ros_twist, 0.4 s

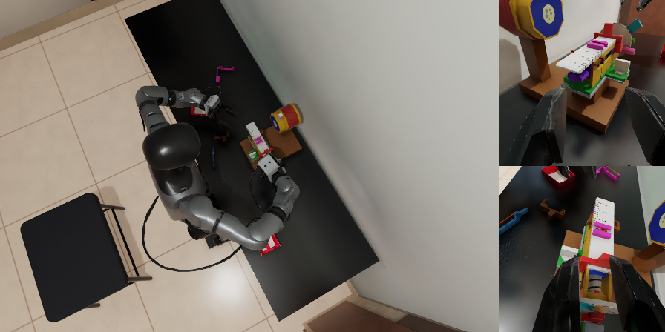R 283 -39 178, -3 87 -50, 95 18 26, 24. L 247 162 131, 53 -84 -10, -84 -54 0, 47. Camera 87 -322 1257, 12 25 -96, 90 -44 0

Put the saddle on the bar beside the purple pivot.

right_twist: {linear: {x: -0.020, y: 0.007, z: 0.004}, angular: {x: -0.03, y: -0.18, z: 0.09}}
right_gripper: {position: 0.024}
left_twist: {linear: {x: 0.003, y: 0.056, z: -0.021}, angular: {x: -0.02, y: 0.00, z: -0.03}}
left_gripper: {position: 0.047}
